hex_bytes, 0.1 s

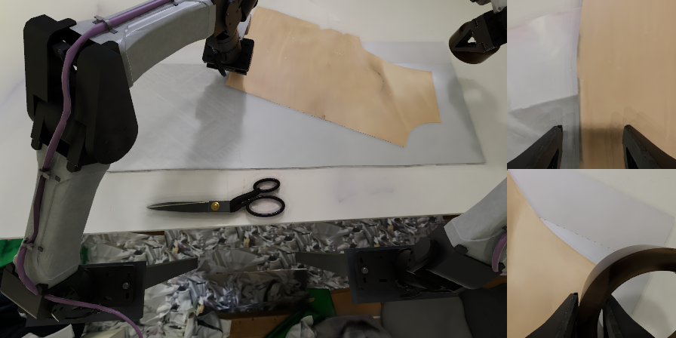R 473 445 430, -16 94 30, 90 2 44, 16. L -38 525 427, 6 95 31, 98 1 -21, 40. Camera 555, 2 96 30, 100 -2 0

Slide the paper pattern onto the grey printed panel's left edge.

800800800800800800FFF7F4804822800800800913
